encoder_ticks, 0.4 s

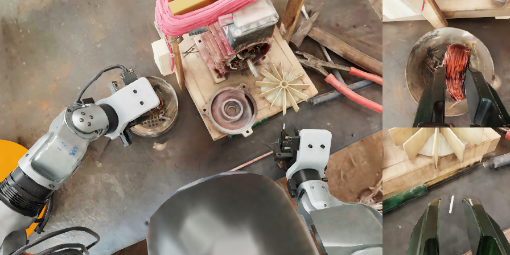R joints 35 -49 25 -58 44 4 -56, 150 -199 49, 78 -24 -58, -33 -94 -6, 20. L joints -82 71 -64 -22 -57 47 -30, 281 57 91, 21 -57 -80, -98 -18 -13, 17. Camera 114 22 670, 18 -6 -98, -31 -95 0
2442,1495,2337,1392,2544,2090,1416,20,1119,2859,1324,1796,1398,2578,1701,17

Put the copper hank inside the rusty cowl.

2442,1495,2337,1392,2544,2090,1416,20,1195,2802,1322,1916,1405,2500,1747,0
